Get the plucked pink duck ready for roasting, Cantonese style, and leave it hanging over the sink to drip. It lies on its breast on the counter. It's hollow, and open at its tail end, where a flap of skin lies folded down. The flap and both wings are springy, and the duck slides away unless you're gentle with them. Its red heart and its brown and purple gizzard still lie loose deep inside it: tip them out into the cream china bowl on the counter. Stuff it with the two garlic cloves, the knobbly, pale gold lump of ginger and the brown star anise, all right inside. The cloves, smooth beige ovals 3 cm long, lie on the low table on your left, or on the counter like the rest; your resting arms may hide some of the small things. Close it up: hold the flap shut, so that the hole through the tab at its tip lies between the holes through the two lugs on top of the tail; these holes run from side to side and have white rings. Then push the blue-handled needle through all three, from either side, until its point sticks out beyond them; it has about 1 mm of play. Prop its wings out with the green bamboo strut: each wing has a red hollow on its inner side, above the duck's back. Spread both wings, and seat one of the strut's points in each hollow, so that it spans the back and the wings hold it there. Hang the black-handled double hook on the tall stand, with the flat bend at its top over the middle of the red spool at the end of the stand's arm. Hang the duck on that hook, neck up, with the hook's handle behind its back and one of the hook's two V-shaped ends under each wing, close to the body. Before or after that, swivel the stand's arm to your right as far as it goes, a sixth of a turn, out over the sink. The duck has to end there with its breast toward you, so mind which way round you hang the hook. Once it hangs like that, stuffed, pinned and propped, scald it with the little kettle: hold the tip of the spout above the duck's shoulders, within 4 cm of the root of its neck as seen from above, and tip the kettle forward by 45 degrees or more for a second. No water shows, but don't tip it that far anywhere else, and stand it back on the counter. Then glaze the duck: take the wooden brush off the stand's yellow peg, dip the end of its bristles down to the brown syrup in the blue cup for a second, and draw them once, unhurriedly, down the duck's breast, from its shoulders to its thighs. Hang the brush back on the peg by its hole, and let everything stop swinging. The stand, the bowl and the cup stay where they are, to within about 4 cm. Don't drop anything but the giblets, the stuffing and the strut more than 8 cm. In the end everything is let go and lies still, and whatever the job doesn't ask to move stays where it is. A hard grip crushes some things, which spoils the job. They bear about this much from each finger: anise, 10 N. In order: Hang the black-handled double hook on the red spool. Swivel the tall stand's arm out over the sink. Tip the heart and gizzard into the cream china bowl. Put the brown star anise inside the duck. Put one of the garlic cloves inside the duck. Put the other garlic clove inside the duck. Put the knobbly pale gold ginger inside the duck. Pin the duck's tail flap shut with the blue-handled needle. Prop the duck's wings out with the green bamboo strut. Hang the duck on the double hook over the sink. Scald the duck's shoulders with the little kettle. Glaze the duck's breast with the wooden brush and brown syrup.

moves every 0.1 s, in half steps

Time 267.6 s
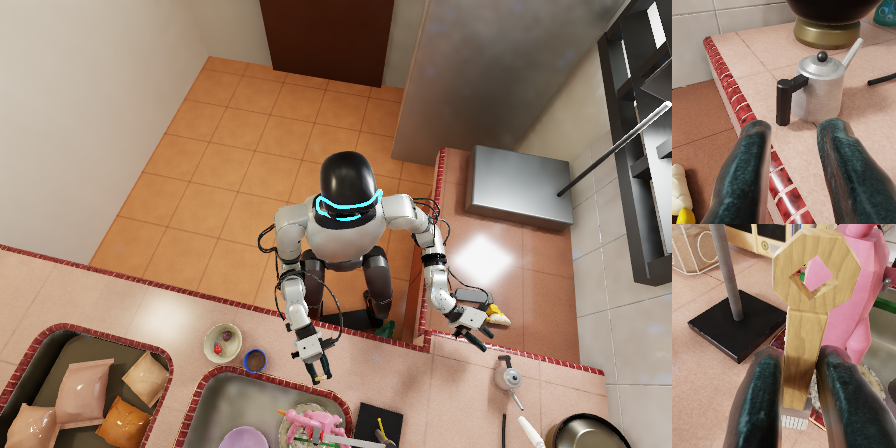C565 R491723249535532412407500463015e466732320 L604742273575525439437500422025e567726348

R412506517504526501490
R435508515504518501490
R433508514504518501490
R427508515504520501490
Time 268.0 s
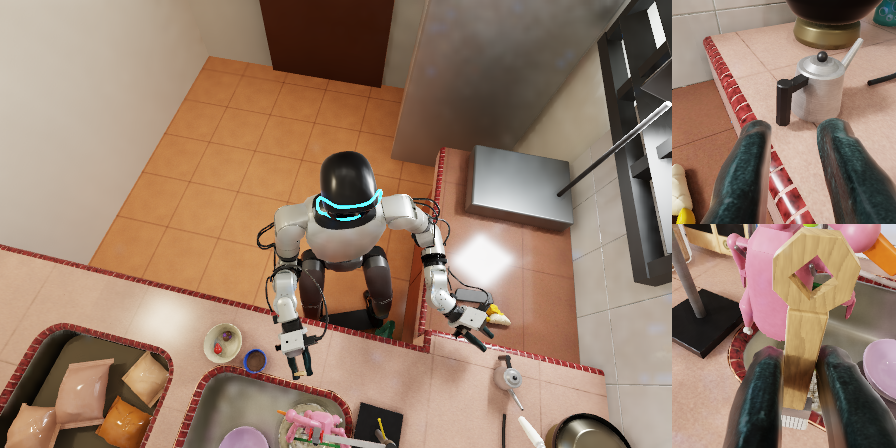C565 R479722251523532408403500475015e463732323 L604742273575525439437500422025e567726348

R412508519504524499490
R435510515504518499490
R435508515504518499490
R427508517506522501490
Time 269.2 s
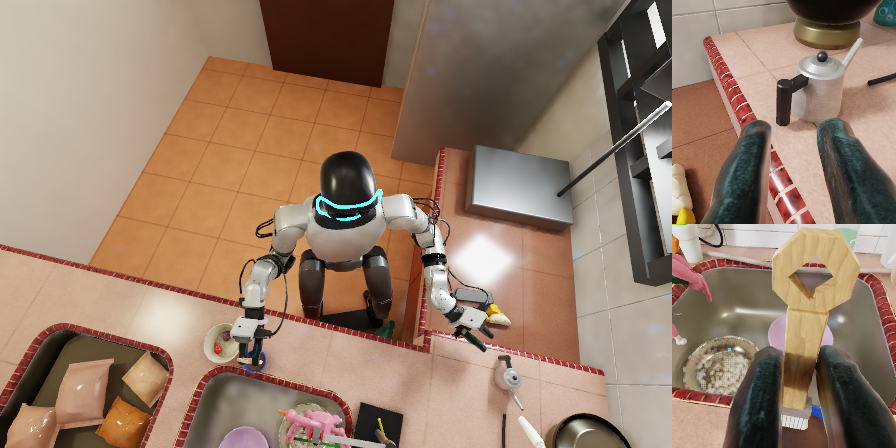C565 R445724257491533406400501509015e457733330 L604742273575525439437500422025e567726348

R483552506
R490540502
R489538504502502500490
R489532504
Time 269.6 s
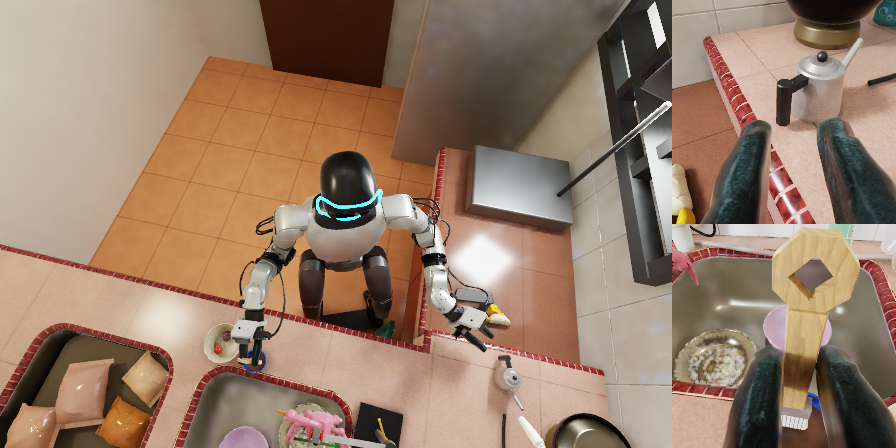C565 R444730257491533406400502510015e457734336 L604742273575525439437500422025e567726348

R489530506
R489524508
R491524509
R493524507
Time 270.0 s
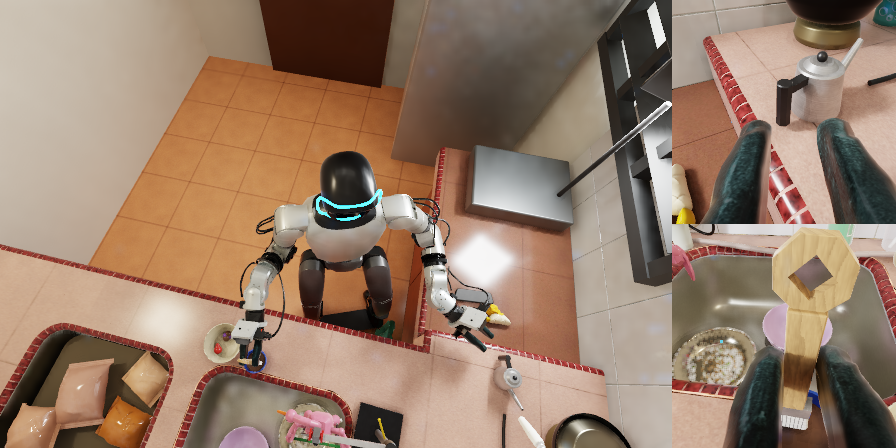C565 R444732257491532406400502510015e457734337 L604742273575525439437500422025e567726348

R493530507
R493526509
R491522509
R493516509
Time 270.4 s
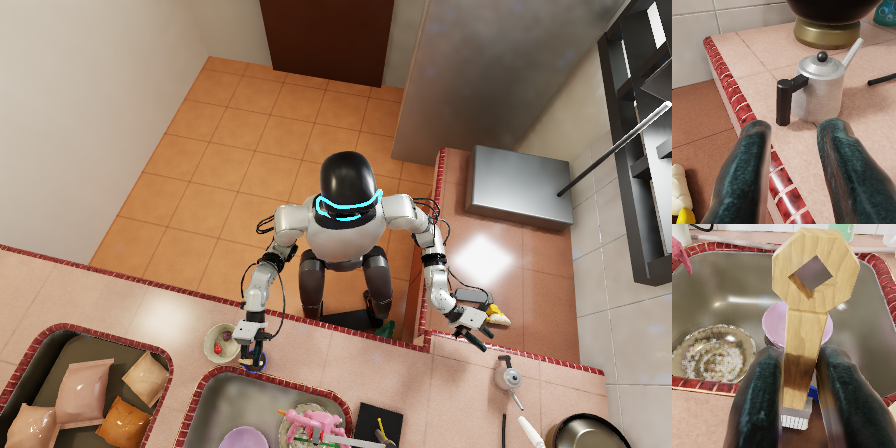C565 R444734257491532406401502510015e458734339 L604742273575525439437500422025e567726348

R493514509
R493514509
R491514509504504503490
R493508507
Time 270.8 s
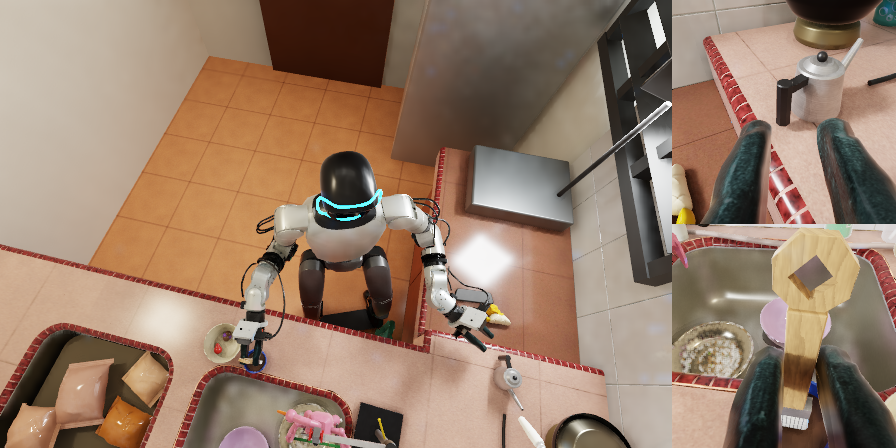C565 R443735258491533406401501511015e458734339 L604742273575525439437500422025e567726348

R495504503
R498502502
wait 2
R500502502
R500504502
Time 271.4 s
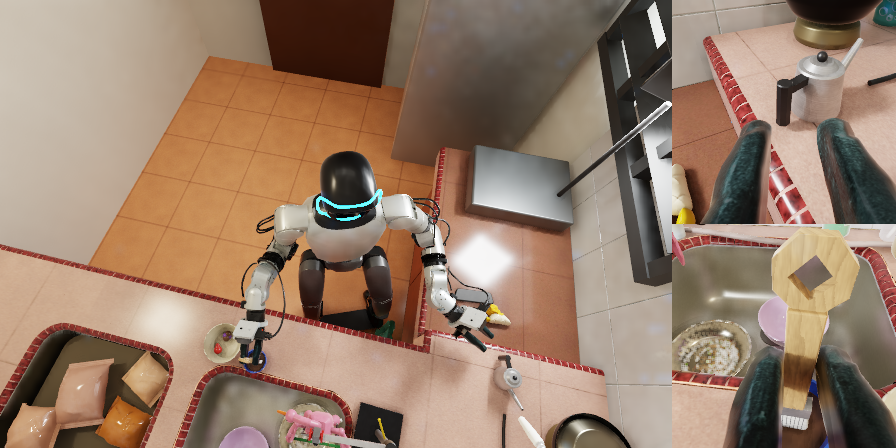C565 R443735258490533406401501511015e458734340 L604742273575525439437500422025e567726348

hold
hold
hold
hold
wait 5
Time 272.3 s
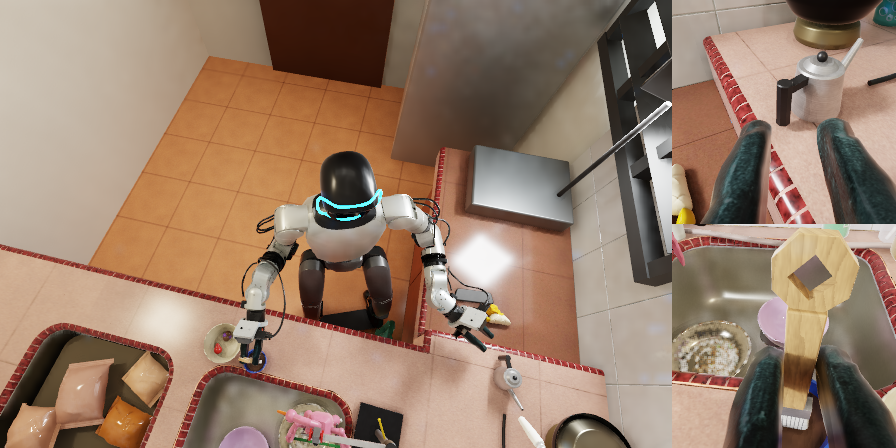C565 R443735258490533406401501511015e458734340 L604742273575525439437500422025e567726348

hold
R500492500
R500482500
R500442500
R500402498
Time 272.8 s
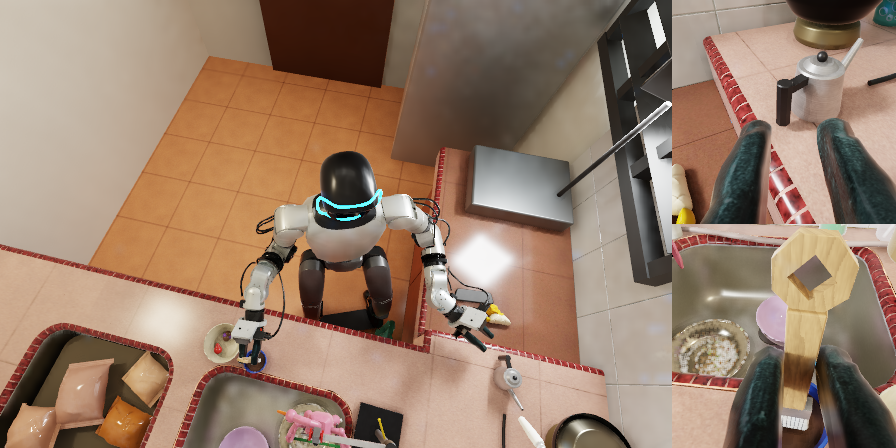C565 R443730258489534407401500512015e457734336 L604742273575525439437500422025e567726348

R537394493490494502490
R568418494486492502490
R584444490481490503490
R585454486479490505490
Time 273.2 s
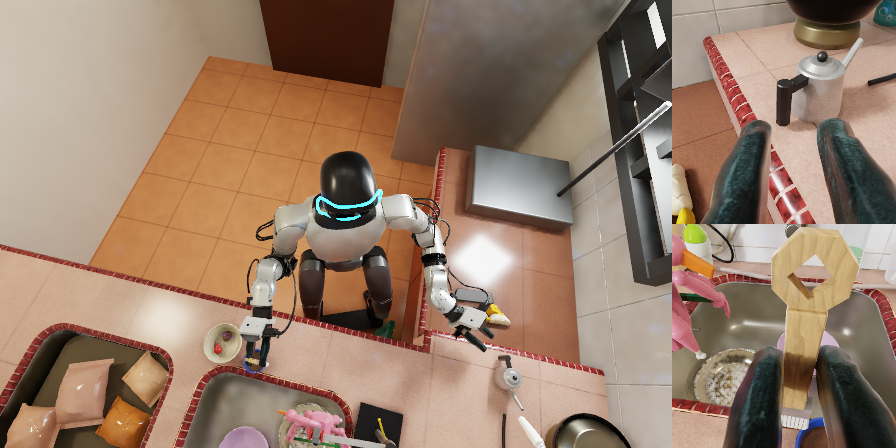C565 R453717256492527404400500508015e459733326 L604742273575525439437500422025e567726348

R577460485481492505490
R577452483477492507490
R581452484477492507490
R579454484477492505490
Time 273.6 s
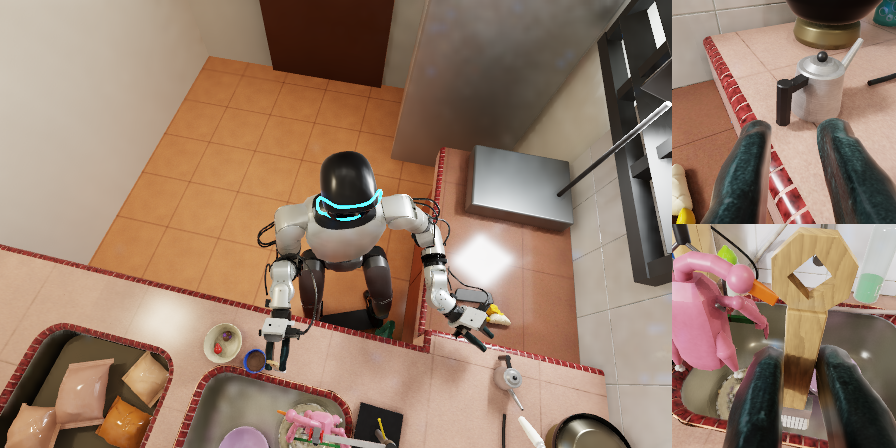C565 R466712254495517402400498505015e464733325 L604742273575525439437500422025e567726348

R581452484477490505490e514496486
R581456484477490505490e511496483
R585458486477488503490
R587456485477488503490
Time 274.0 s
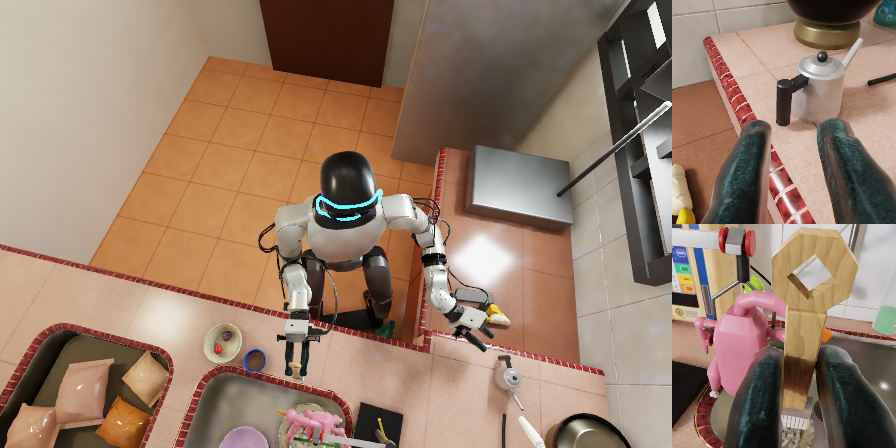C565 R479707251499506400400495501015e467733323 L604742273575525439437500422025e567726348

R581456484477490503490
R573458487479492503490
R554468492484494502490
R533472481488496500490
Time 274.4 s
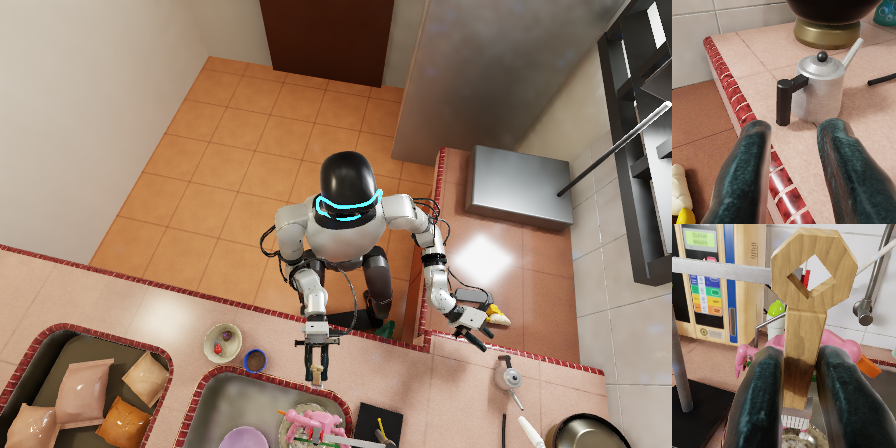C565 R490702249503498400400492497015e470731319 L604742273575525439437500422025e567726348

R518476472490498501490
R513478468492498499490
R508482473492498499490
R506480477494498499490
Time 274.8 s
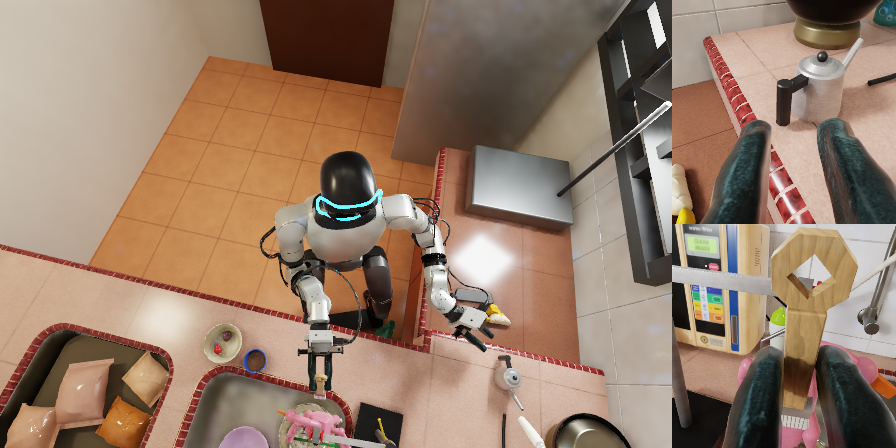C565 R492701244504496400400491497015e471730317 L604742273575525439437500422025e567726348

R507480481492498499490
R507478483492498497490
R507480483492498497490
R507476483492498499490
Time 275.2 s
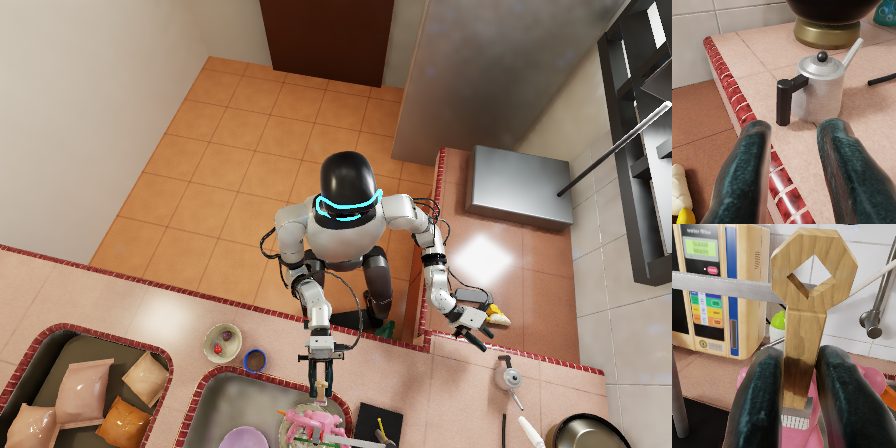C565 R492701241504495400400492497015e472729315 L604742273575525439437500422025e567726348

R508478489494498499490
R505480495494498499490
R504482499494498497490
R506482499494498497490
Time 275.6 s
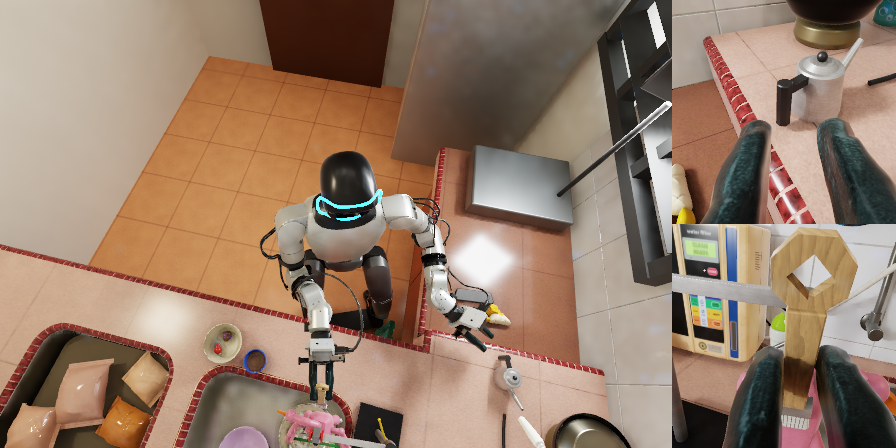C565 R492701240504495400400491497015e472729314 L604742273575525439437500422025e567726348

R504482499494498497490
R504482499494498499490
R504486501
R504490501
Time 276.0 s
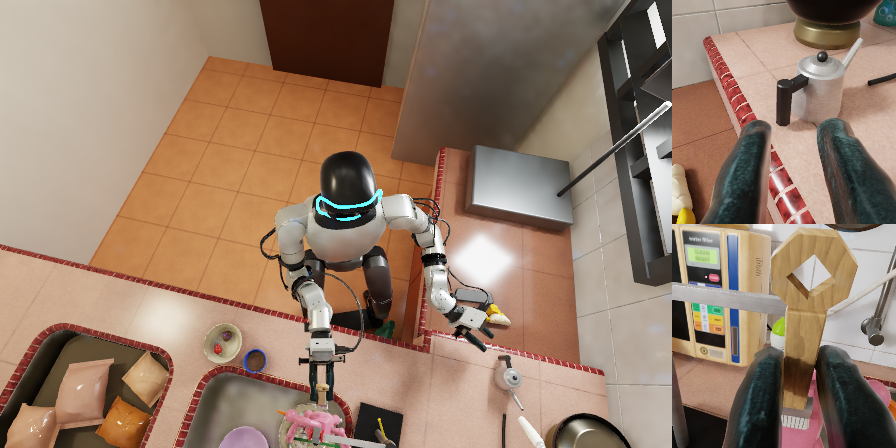C565 R493699239504493400400492496015e472728313 L604742273575525439437500422025e567726348

R502494500
R502496500
hold
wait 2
R499500492
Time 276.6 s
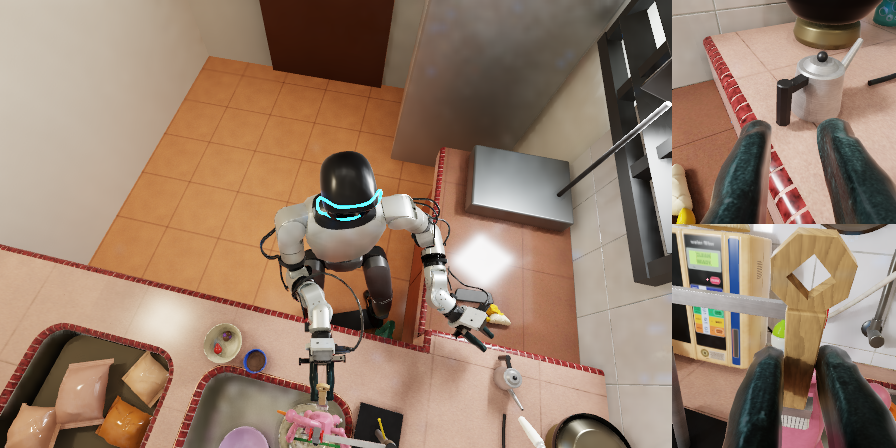C565 R493698239504493400400492496015e472728313 L604742273575525439437500422025e567726348

R496500485
R493500479
R489502476
R494510485
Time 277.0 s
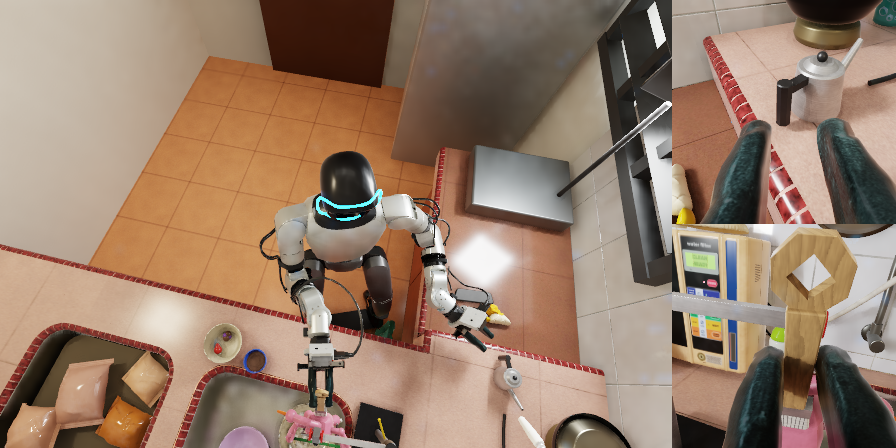C565 R492698236504492400400491496015e472727312 L604742273575525439437500422025e567726348

R497518495
R498522502
R500526502
R502526502
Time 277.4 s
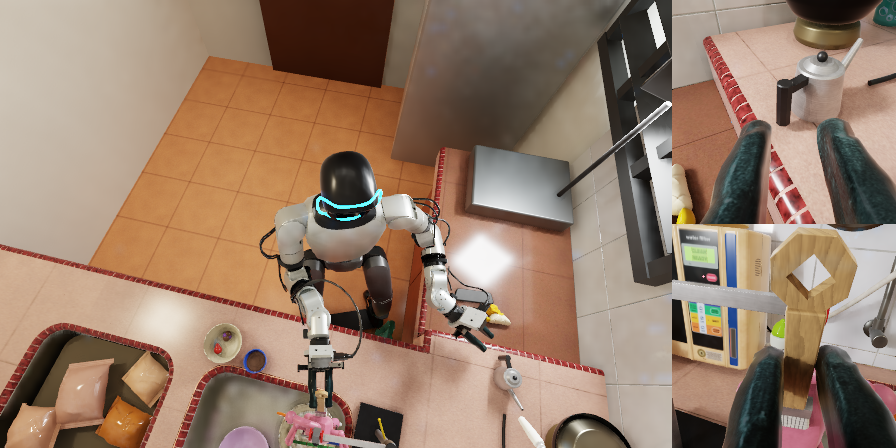C565 R492701236505492400400492496015e471728313 L604742273575525439437500422025e567726348

R500526500
R498526500
R498526498
R498526498
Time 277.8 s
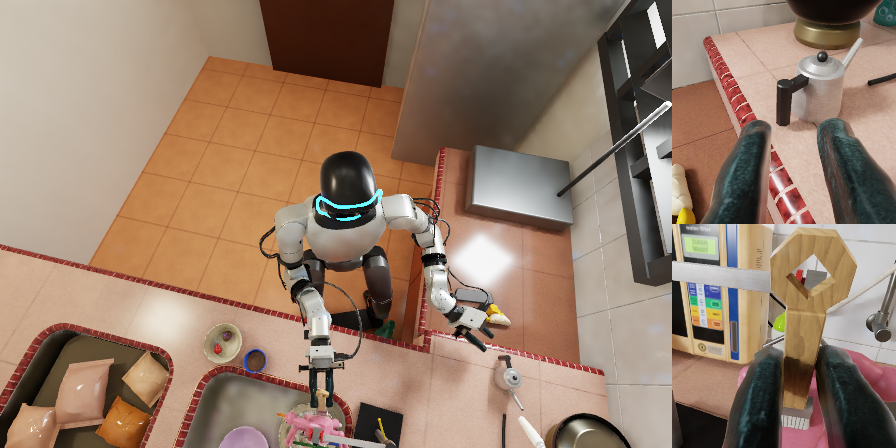C565 R493705236505492400400492496015e470729315 L604742273575525439437500422025e567726348

R498526498
R498526498
R498524498
R498524498
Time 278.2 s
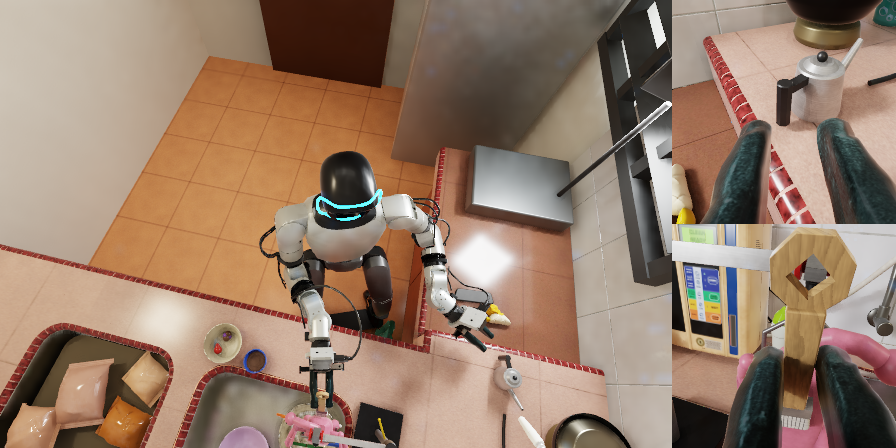C565 R492709235505492400400492496015e470730317 L604742273575525439437500422025e567726348

R498526498
R498526500
R498526500
R500526498
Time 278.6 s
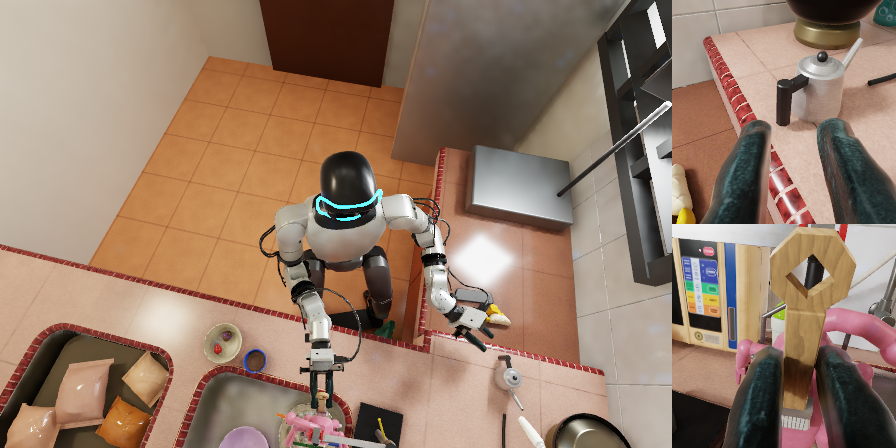C565 R492713235505492400400492496015e469731318 L604742273575525439437500422025e567726348

R500526498
R498526498
R498526500
R498526500
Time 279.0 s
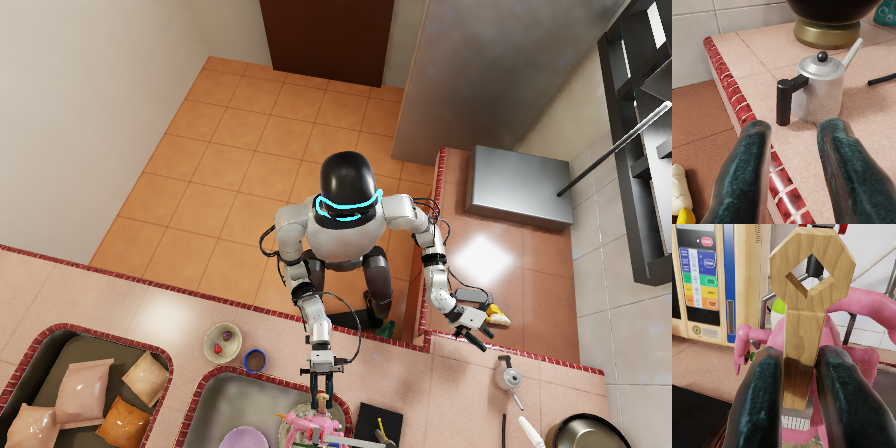C565 R492717234504492400400492496015e469731319 L604742273575525439437500422025e567726348

R500526500
R500518500
R500516500
R500518500
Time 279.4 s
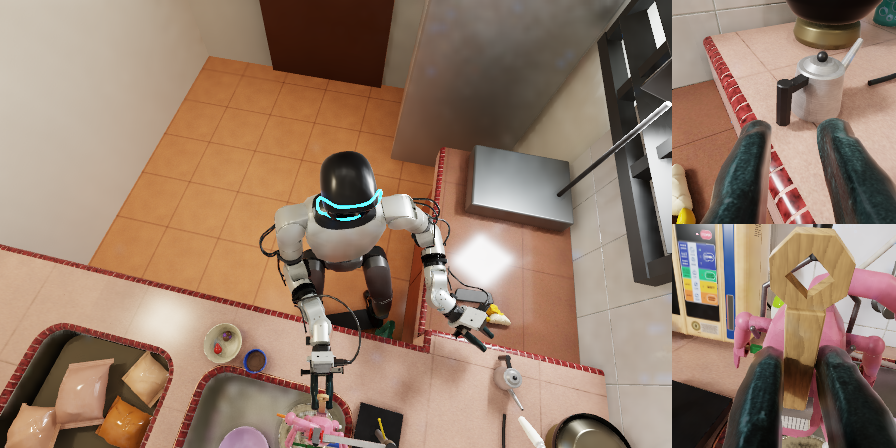C565 R492719234504492400400492496015e469732320 L604742273575525439437500422025e567726348

R500518500
R500518502
R500520502
R500520502
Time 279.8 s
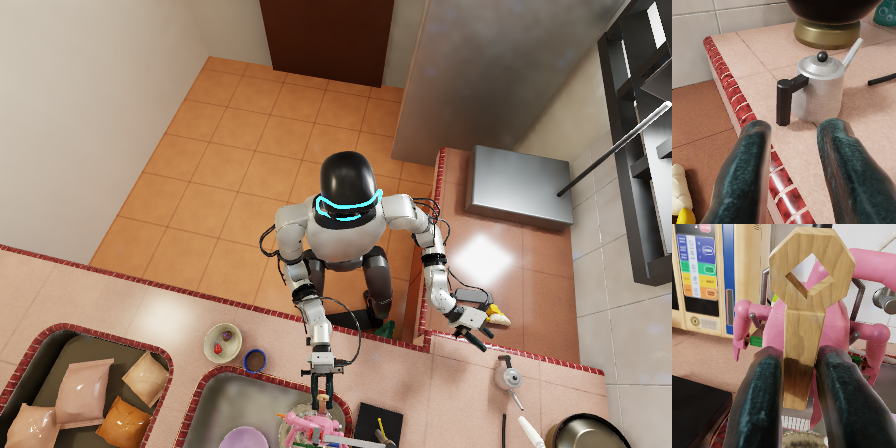C565 R492722234504492400400492496015e469732320 L604742273575525439437500422025e567726348

R500512502
R500508502
R500504502
R500504502
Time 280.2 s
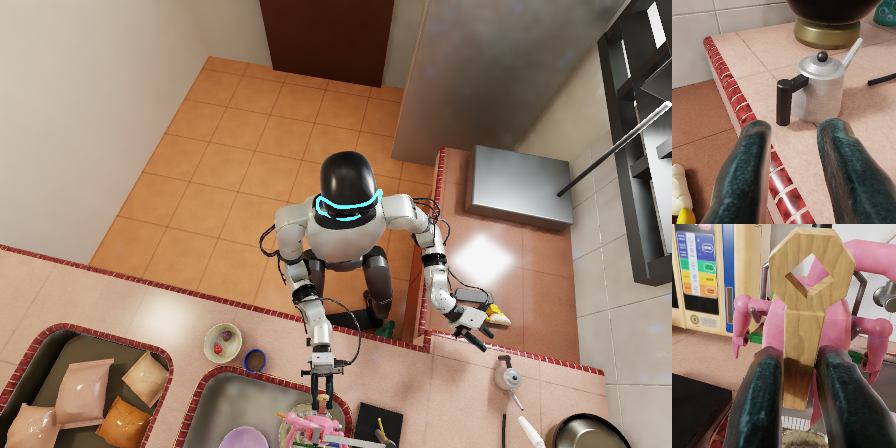C565 R492723234504492400400492496015e469732320 L604742273575525439437500422025e567726348

R500504502
R500504502
R498504502
hold
hold
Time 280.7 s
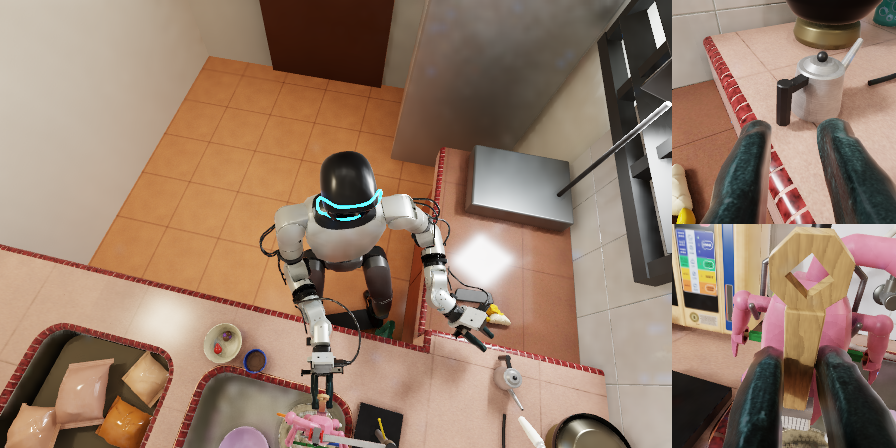C565 R492723234504493400400491496015e469732320 L604742273575525439437500422025e567726348

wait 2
R501502508
R502502514
R507498535
R512492552
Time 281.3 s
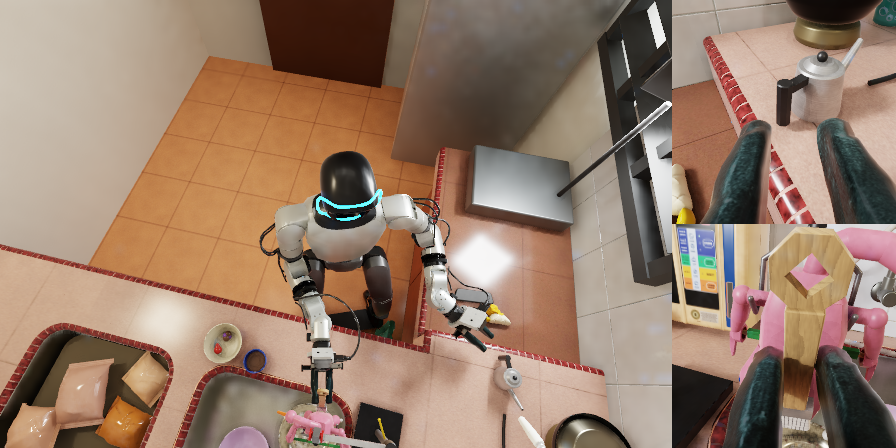C565 R492724238504493400400492497015e469733323 L604742273575525439437500422025e567726348

R531492547508486501490
R552488534514474502490
R563496511522464503490
R565506498526460504490
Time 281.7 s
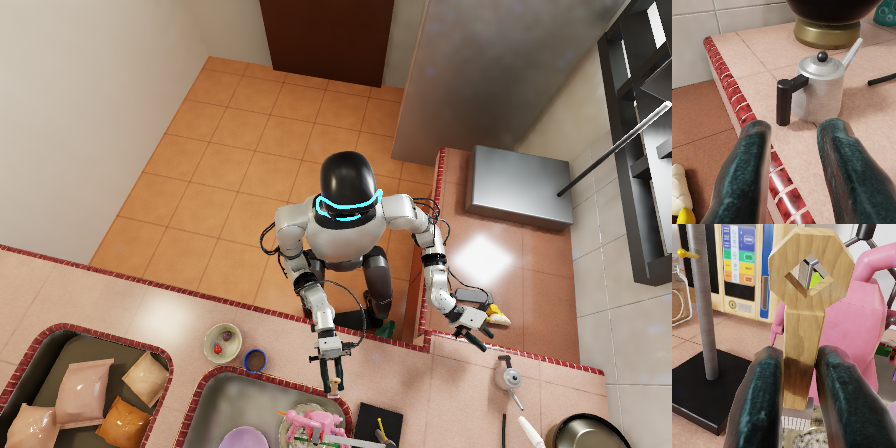C565 R501722243519501402402491481015e469733325 L604742273575525439437500422025e567726348

R564508489528460504490
R559512486530462504490
R557516486530462504490
R555518486530462504490
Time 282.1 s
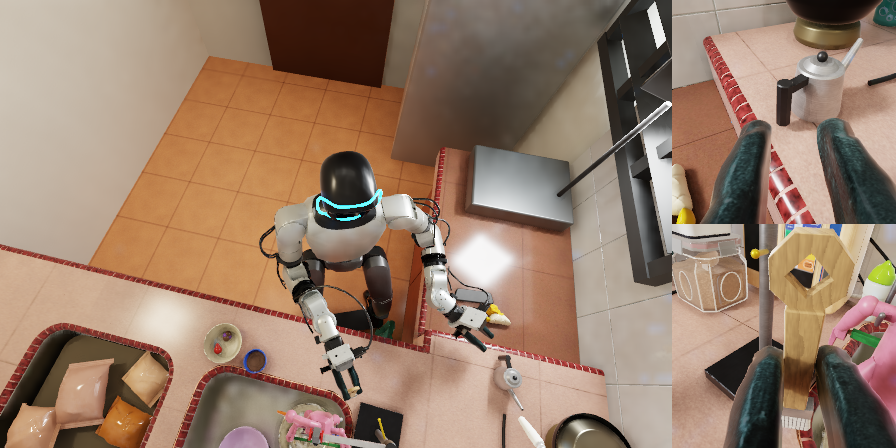C565 R511722241539513409409492460015e469730317 L604742273575525439437500422025e567726348

R555520484530468504490
R549518481528474504490
R541518482524480504490
R524514489516488500490
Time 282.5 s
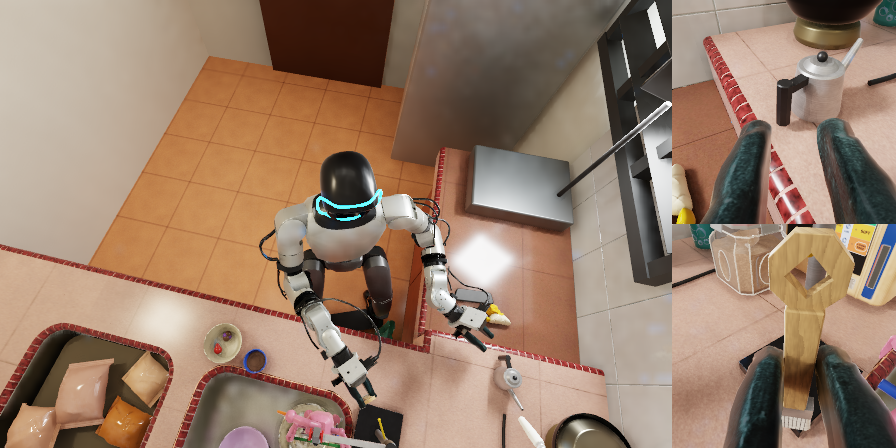C565 R520724238553527420417496444015e472724308 L604742273575525439437500422025e567726348

R514512486510502499490
R513508482504508499490
R511502477502512498490
R506498477500512500490
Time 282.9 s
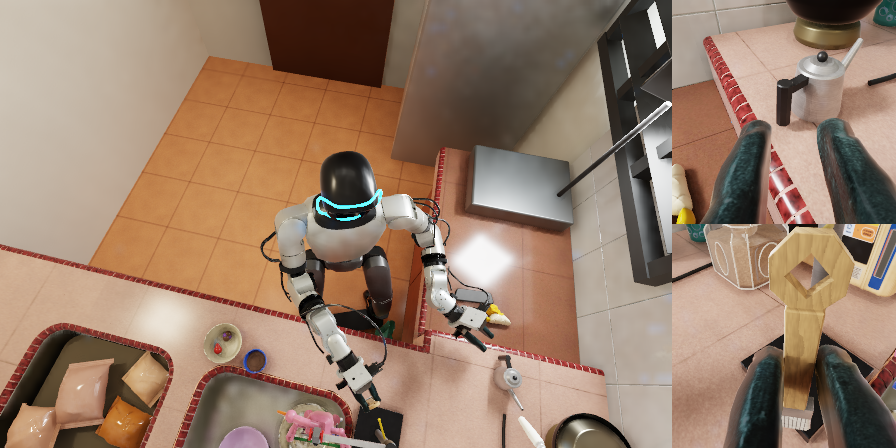C565 R523726235551531420416499446015e475723306 L604742273575525439437500422025e567726348

R505498481500512500490
R505498481500510500490
R505496481498510498490
R505496481498510498490
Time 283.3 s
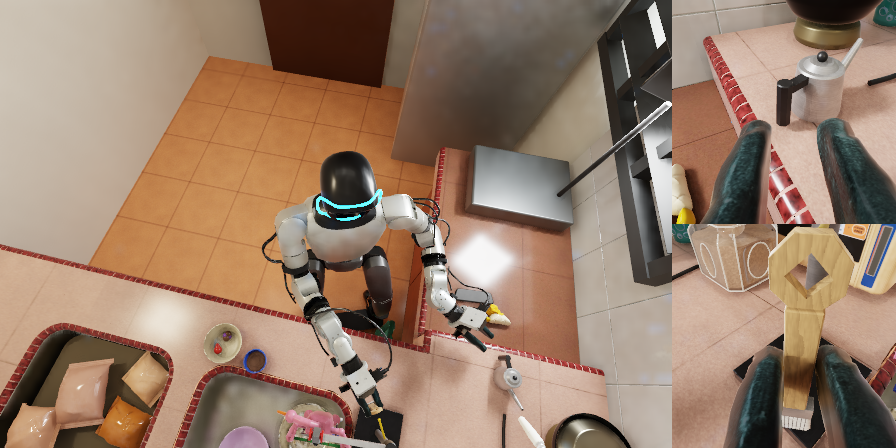C565 R524727233546532417413499451015e478722306 L604742273575525439437500422025e567726348

R504494488498506500490
R501492492
R501490496
R501490496
R501492496
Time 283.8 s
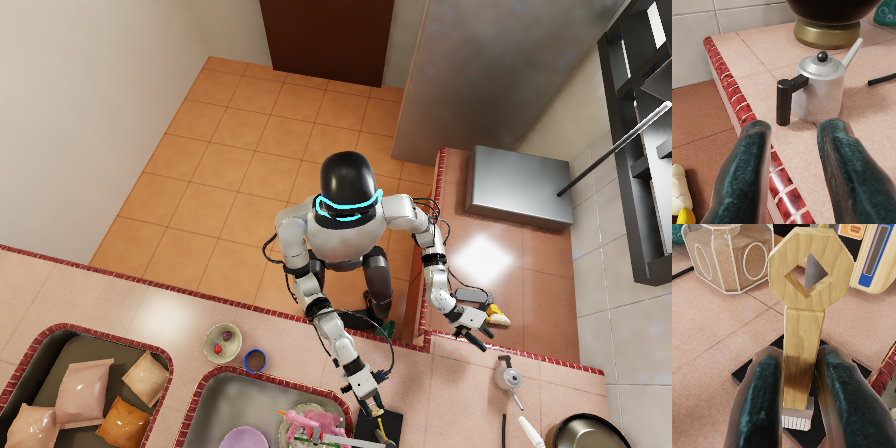C565 R524727232545531416412499452015e479721305 L604742273575525439437500422025e567726348

R501492496
R500494498
R500496498
hold
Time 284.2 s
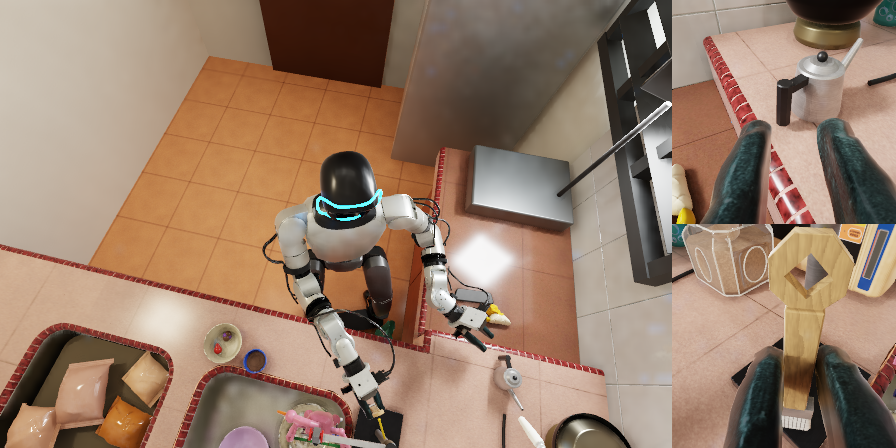C565 R524727232545531416412499452015e479721305 L604742273575525439437500422025e567726348

hold
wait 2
R501500494
R499498490
R502500484
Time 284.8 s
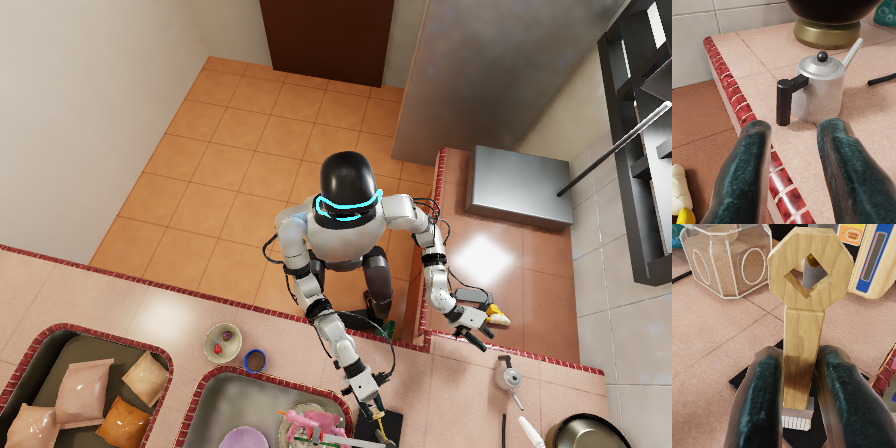C565 R525726230545531416412499453015e479720304 L604742273575525439437500422025e567726348

R504502484
R503504482
R505504482
R504502488
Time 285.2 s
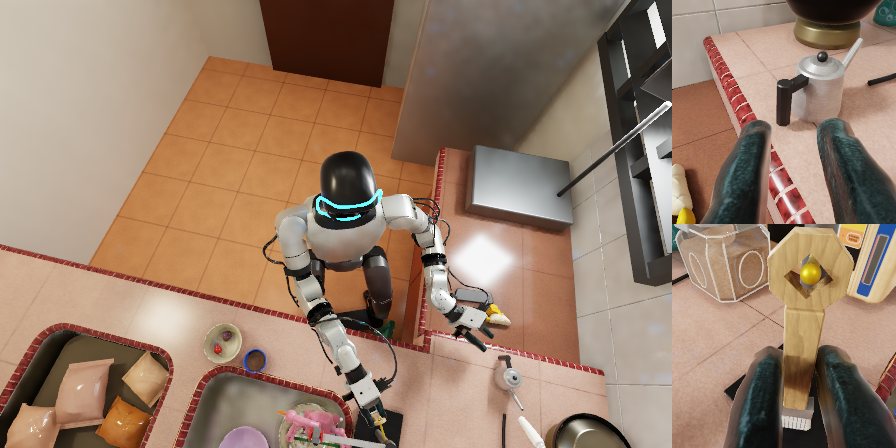C565 R525727227545531416412499453015e480718302 L604742273575525439437500422025e567726348

R504504488
R506502489
R504502488
R503506490
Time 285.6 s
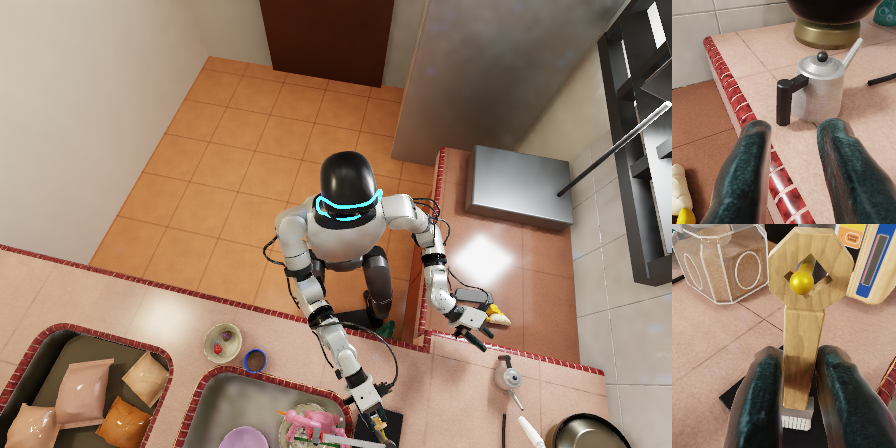C565 R526727225545531416412499453015e481716301 L604742273575525439437500422025e567726348

R503508490
R503504492
R503502496
hold
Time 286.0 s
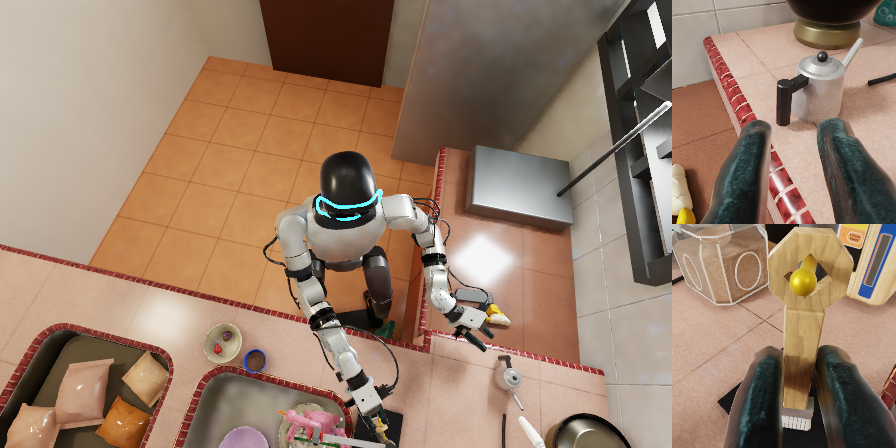C565 R526728224545531416412499453015e482715301 L604742273575525439437500422025e567726348

hold
hold
R500502500500500500516
R500502500500500500516
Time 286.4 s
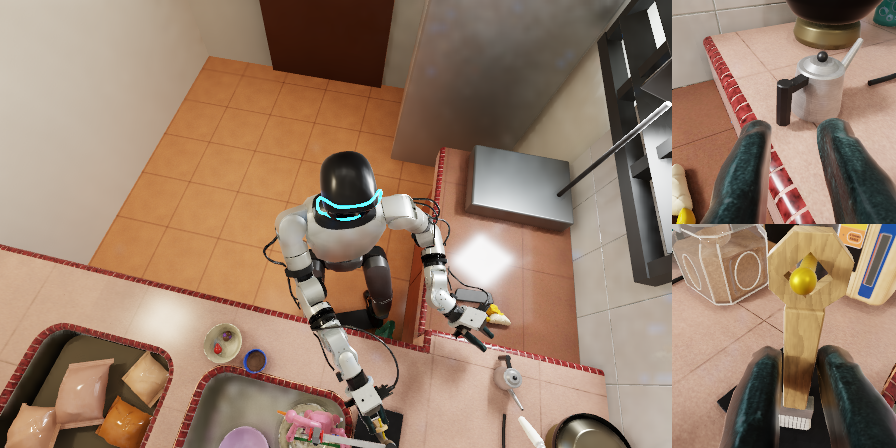C565 R526728224545531416412499453017e482715301 L604742273575525439437500422025e567726348

R500500502500500500513
hold
hold
R500504500
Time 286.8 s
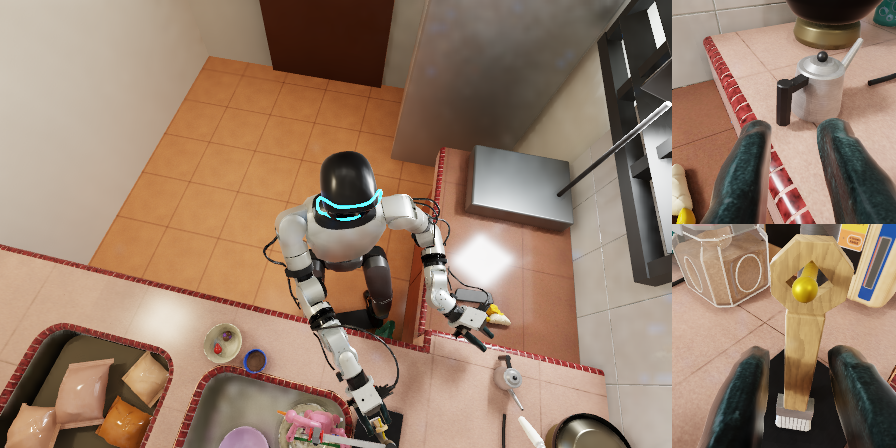C565 R526727224545530416412499453030e482715301 L604742273575525439437500422025e567726348

R498506500
R490500515
R483490530
R474478551500490500500
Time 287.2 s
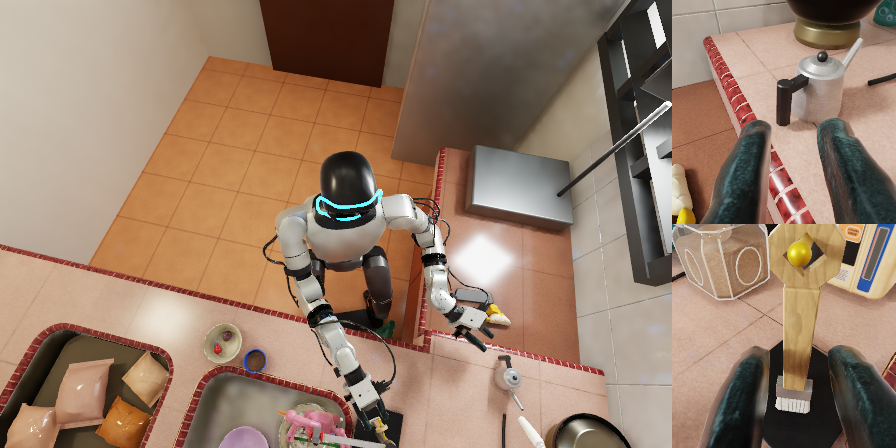C565 R524728228545531416412500453030e480718303 L604742273575525439437500422025e567726348

R473472557498484500500
R480472554498480498500
R491476547500480498500
R490482539500482498500
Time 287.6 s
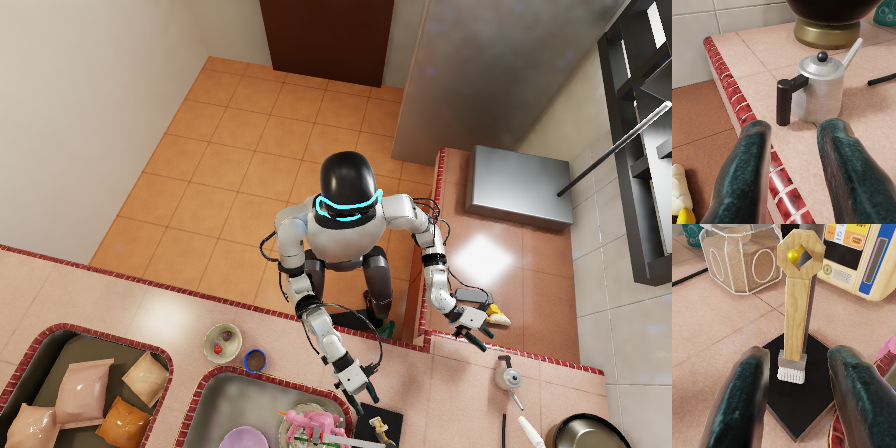C565 R519723236553530420417499444030e473723306 L604742273575525439437500422025e567726348

R491490535502486498500
R492494529502488498500
R494496523502490498500
R491496519502492500500
